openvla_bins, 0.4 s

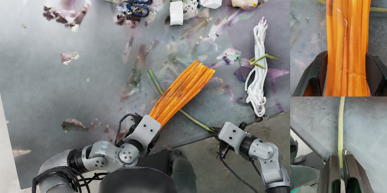R 198 102 837, -66 -26 70, 51 -85 15, 3. L 16 86 808, 41 -41 82, 80 59 -11, 43. Camera 853, 0 -16 -99

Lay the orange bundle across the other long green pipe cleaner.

128 128 128 128 128 128 0 128 127 129 129 129 128 0
